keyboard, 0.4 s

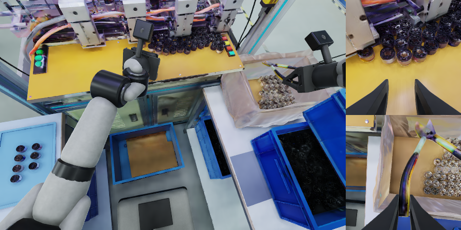R 388 373 286, -11 87 47, 97 -2 26, 13. L -36 403 372, 27 50 83, 95 0 -30, 30. Camera 652, 8 92 39, 100 -9 0

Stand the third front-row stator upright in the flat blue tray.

R> d6 f45 w11 k4 l2 x13 L> d7 f10 w10 q1
